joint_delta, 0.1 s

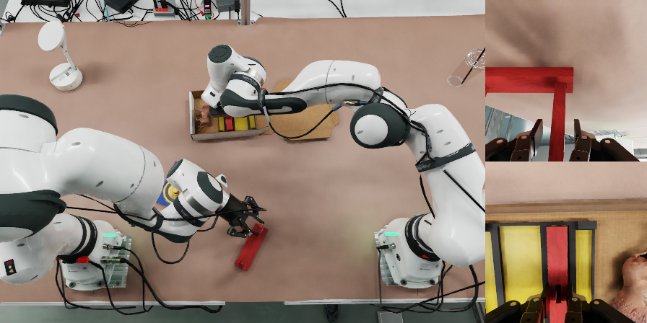R joints 31 69 39 -56 -43 115 -117, 492 81 28, 1 -1 -100, -7 100 -1, 22. L joints -73 18 -9 -138 -119 151 -27, 29 -24 83, -36 -66 -66, 88 -48 0, 40. Camera -91 14 1037, 34 1 -94, 0 -100 -1

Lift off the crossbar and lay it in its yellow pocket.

R499493504499502492498478 L500500500500500500500499
